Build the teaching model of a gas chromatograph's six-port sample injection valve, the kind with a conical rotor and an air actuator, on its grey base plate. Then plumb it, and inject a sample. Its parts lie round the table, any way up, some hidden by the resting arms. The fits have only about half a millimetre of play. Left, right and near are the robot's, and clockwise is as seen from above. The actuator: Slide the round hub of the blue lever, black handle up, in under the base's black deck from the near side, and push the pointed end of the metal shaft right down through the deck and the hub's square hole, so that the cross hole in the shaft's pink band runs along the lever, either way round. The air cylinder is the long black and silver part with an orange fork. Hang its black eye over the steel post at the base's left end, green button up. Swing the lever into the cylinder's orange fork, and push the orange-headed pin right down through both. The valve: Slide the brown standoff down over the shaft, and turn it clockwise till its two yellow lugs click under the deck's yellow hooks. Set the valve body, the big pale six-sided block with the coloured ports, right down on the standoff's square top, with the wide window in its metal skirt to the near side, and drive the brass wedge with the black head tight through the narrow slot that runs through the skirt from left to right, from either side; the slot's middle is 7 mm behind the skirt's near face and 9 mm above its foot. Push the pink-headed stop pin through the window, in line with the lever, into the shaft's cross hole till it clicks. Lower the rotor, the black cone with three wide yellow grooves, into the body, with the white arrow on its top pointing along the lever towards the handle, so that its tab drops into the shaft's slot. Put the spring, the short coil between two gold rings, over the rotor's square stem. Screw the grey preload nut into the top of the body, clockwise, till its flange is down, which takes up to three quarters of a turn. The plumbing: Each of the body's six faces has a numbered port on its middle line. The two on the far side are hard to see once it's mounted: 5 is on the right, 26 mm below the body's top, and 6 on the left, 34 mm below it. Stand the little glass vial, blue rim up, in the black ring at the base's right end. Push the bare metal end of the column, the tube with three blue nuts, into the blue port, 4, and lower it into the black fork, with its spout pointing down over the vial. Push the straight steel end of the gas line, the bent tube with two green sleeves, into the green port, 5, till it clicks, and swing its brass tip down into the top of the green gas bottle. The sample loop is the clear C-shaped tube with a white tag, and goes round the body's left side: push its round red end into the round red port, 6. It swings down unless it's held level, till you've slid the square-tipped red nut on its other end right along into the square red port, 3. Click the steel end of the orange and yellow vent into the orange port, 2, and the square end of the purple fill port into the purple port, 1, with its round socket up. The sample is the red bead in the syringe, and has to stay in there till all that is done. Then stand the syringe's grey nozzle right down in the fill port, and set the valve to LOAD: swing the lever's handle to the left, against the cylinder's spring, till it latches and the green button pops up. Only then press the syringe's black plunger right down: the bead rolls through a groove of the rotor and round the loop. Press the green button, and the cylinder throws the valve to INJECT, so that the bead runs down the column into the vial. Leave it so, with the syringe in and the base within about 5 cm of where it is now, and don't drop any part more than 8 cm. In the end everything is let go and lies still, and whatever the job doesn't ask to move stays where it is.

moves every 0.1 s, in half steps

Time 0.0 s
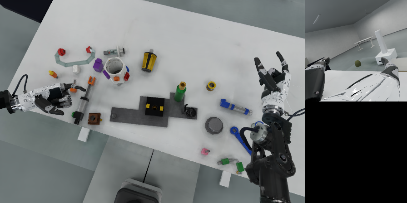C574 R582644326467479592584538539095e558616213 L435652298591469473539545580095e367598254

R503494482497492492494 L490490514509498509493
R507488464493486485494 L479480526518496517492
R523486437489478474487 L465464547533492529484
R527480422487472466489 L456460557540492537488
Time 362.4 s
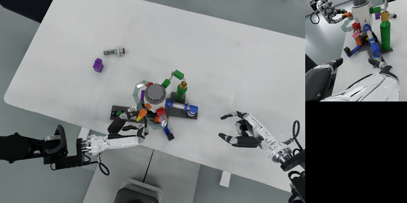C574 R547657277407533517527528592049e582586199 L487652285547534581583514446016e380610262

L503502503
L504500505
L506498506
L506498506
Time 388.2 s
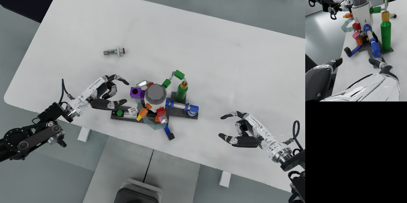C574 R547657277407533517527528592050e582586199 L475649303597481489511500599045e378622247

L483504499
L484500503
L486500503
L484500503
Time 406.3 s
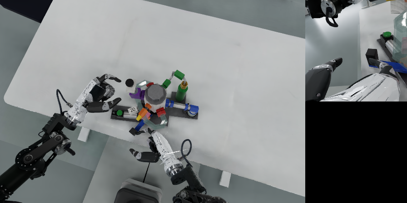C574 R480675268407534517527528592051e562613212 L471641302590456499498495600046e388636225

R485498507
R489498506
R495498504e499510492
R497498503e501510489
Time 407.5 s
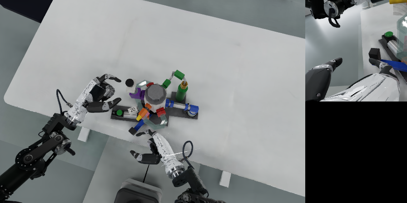C574 R481674266407533517527528592051e565614209 L471641302590456499498495600046e388636225

R523490486e523500469
R518492490e519506468
R515498489
R513496489
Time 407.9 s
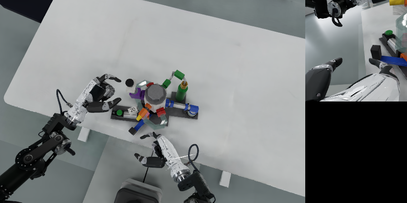C574 R484672264407534517527528592051e568613205 L471641302590456499498495600046e388636225

R512492492
R510492492
R510494492e510508472
R506496494e506510475
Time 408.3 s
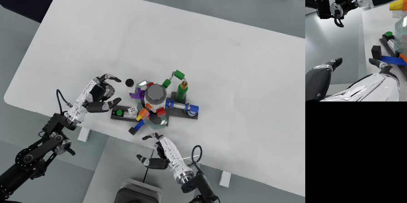C574 R486670263407534517527527592051e570613202 L471641302590456499498495600046e388636225

R504504494
hold
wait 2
R525494492 L501484497509502509500
R550486486 L501468497519506519500
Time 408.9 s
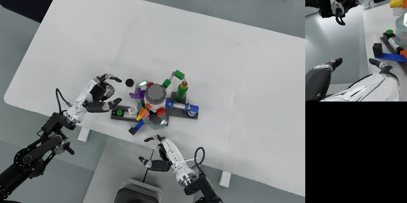C574 R489670261407533516526528592051e572611198 L471639301592461497500491600046e386635226

R587478482 L501446496532510534505
R606472477 L502436493540512544505
R623470476 L501432491549514551505
R627470475 L501438489552516554500
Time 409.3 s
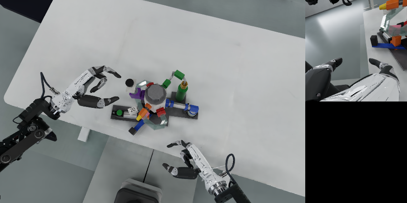C574 R509664255407532516525529592051e582600187 L472627300598495482516465593048e376627233

R625470477 L501450489549514551500
R624470480 L503464489546514550500
R609474485 L508486491533510535500
R595478487 L513502494522508522500
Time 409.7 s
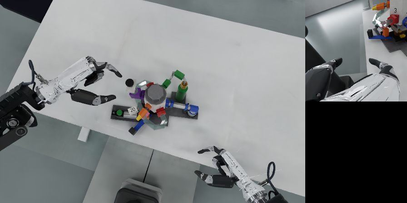C574 R530659251407533516526529592051e586588177 L473622298593530477536449578049e370617240

R570484494 L519524494509504509500
R555490501 L522530495
R528494503 L516518497
R512496504 L506502500
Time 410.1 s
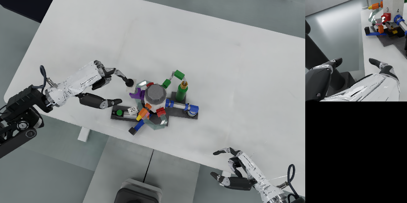C574 R539657250407533517527529592051e586584175 L476627297592533477538448577049e372619241

R501496504
R501496504
R501496504
R501496504
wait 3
L502504499
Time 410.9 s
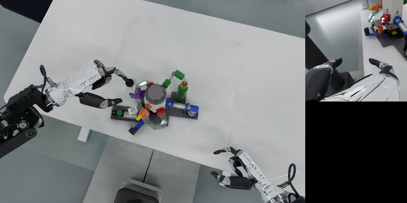C574 R539657250407533517527528592051e586584175 L476627297592533477538448577049e372619241

L502510499
L500510500
L500508500
L499510498
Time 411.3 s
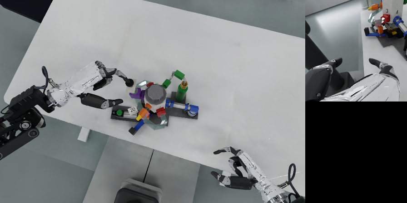C574 R539657250407533517527528592051e586584175 L476628297592533477538448576049e372620241

L499512498
L500512500
L502510499
L502512499
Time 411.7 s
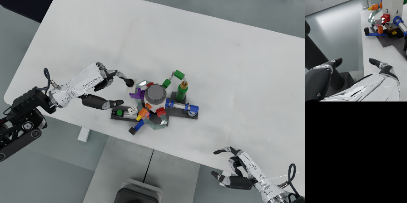C574 R539657250407533517527528592051e586584175 L477630297592532477538448576049e373620241

L500512500
L500514500
L499514498
L499512498
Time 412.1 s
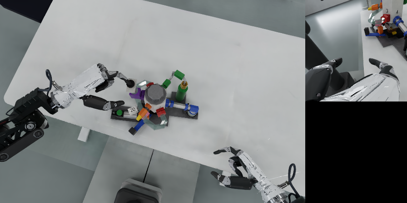C574 R539657250407533517527528592051e586584175 L477632297592532477538447576049e373621241

L499512498
L500510500
L500510500
L499512498
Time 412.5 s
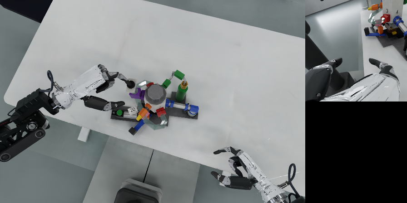C574 R539657250407533517527528592052e586584175 L477633297592532477538447576049e374622241

L499512498
L499512498
L500512500
L499514498
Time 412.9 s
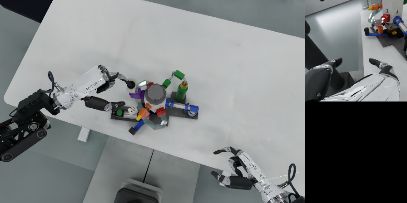C574 R539657250407533517527528592052e586584175 L477634297592532477537447576049e374622240

L499512498
L499512498
L499512498
L499512498
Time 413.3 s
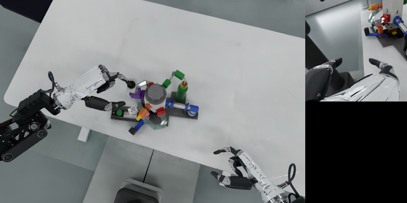C574 R539657250407533517527528592052e586584175 L477634297592532478537446576049e374622240

L499512496
L499512496
L499512496
L499512496
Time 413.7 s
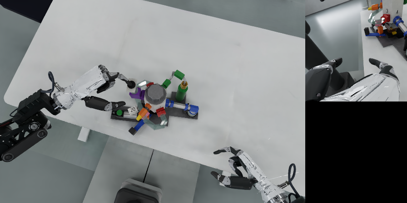C574 R539657250407533517527528592052e586584175 L477634297592532478537446576049e374622240

L499512496
L499512496
L499500496
L499488498
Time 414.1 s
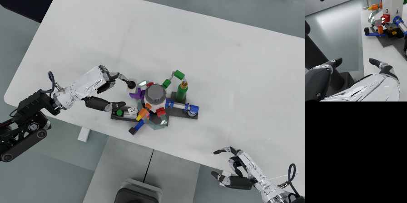C574 R539657250407533517527528592052e586584175 L477634297592532477537448577049e374622240

L496476499
L496468499
L489462499
L481456500
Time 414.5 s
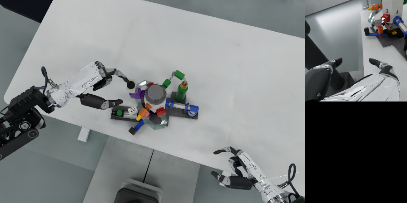C574 R539657250407533517527528592052e586584175 L476626297592532477537448577049e372619241

L478460499
L480468498
L489484497
L495498497
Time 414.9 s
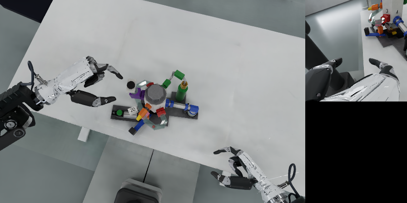C574 R539657250407533517527528592052e586584175 L473621297592532477537448577049e369616241

hold
hold
hold
hold
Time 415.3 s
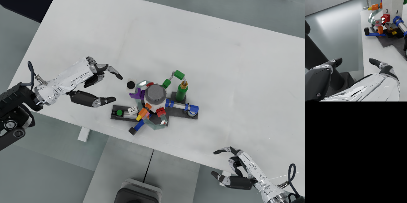C574 R539657250407533517527528592052e586584175 L473621296592532477538448577049e369615241

hold
hold
hold
hold
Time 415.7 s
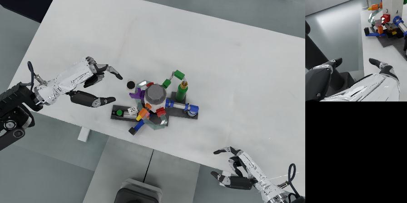C574 R539657250407533517527528592052e586584175 L473621296592533477538448577049e369615241

hold
hold
hold
hold
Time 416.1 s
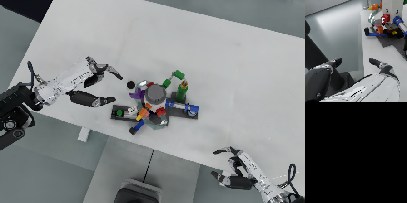C574 R539657250407533517527528592052e586584175 L473621296592533477538448577049e369615241

hold
hold
hold
hold
L488518496501500508500
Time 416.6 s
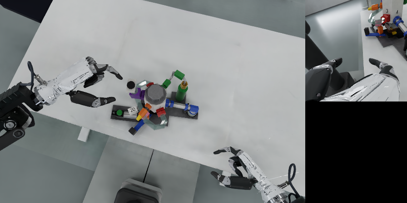C574 R539657250407533517527528592052e586584175 L473622296591533477538448576049e368615240

L478534490503498516500
L468564485504496524500
L462586481503496527500
L460608480501496527500
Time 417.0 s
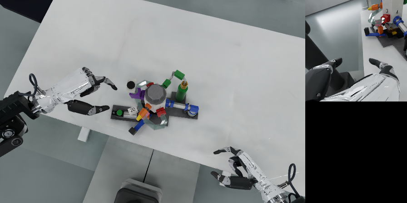C574 R539657250407533517527528592052e586584175 L466635293585549480545452576049e365612237

L460620482501494527500
L465620482499494523500
L470612485500496519500
L477596489501498515500
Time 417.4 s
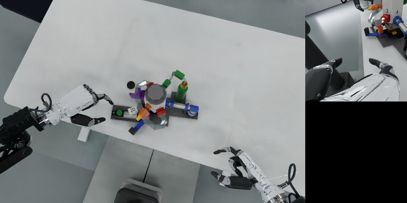C574 R539657250407533517527528592052e586584175 L459659290576563484550459576049e365614232

L484582490499498511500
L497564492500498506500
L508554493
L520542496
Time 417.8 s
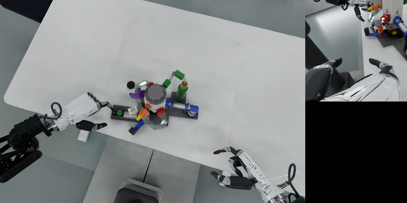C574 R539657250407533517527528592052e586584175 L458672289573567484552462577049e368619231

L526538496e522524510
L520518497e513512508
L508502504
hold
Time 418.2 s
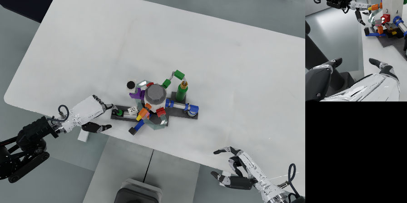C574 R539657250407533517527528592052e586584175 L461676288573566484551462577049e370621232

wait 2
L503504501
L502508499
L502510499
L501508497
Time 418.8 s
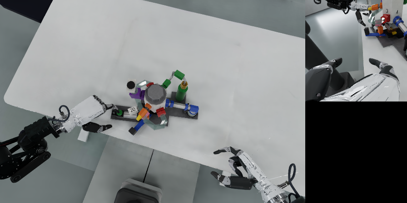C574 R539657250407533517527528592052e586584175 L461677288573566485551461577050e371622232

L502508499
L501510497
L501508497
L501506497
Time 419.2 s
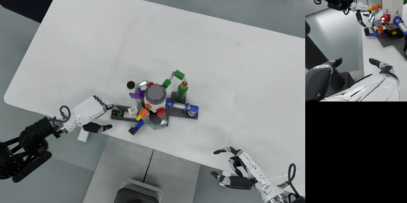C574 R539657250407533517527528592052e586584175 L461678288573566485551461577050e372623232

L501506497
L501508497
L501510497
L501510497
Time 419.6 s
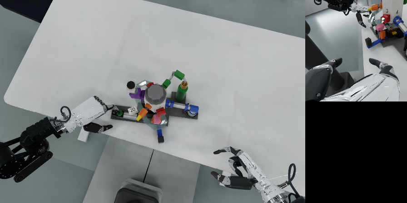C574 R539657250407533517527528592052e586584175 L461679289574566485551461577050e372623232

L501510497
L500500500
L500500500500500500500
hold
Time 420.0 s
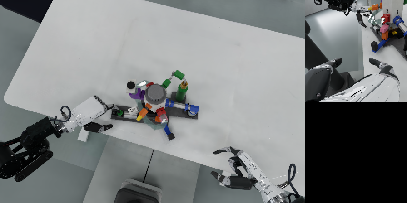C574 R539657250407533517527528592052e586584175 L461679289574566485551460576050e372623232

hold
hold
hold
L499488498
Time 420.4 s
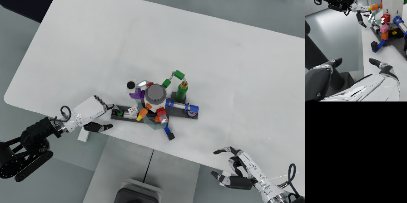C574 R539657250407533517527528592052e586584175 L461679289574566485551460576050e372623232

L499474498
L486460503
L475456506
L470458506
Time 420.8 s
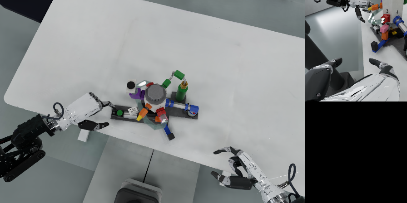C574 R539657250407533517527528592052e586584175 L458671290574565485550460577050e368619232

L472462503
L484480501
L493496498
hold
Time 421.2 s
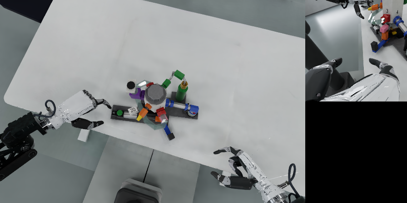C574 R539657250407533517527528592052e586584175 L455668290574566485551460577050e366615232

hold
hold
hold
hold
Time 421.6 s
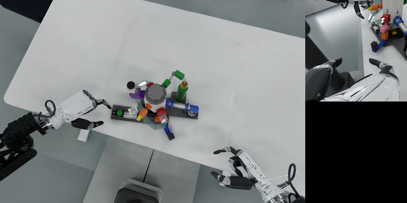C574 R539657250407533517527528592052e586584175 L455668290574566485551460577050e366615232

hold
hold
hold
hold
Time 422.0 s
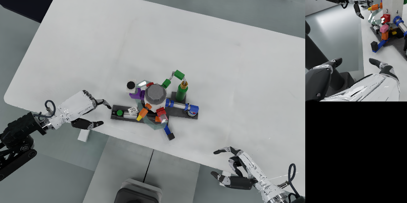C574 R539657250407533517527528592052e586584175 L455668290574566485551460576050e366615232

hold
hold
hold
hold
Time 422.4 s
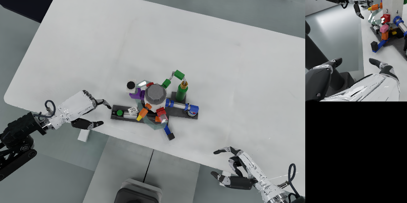C574 R539657250407533517527528592052e586584175 L455668290574566485551460576050e365615232

hold
hold
hold
hold
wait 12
done
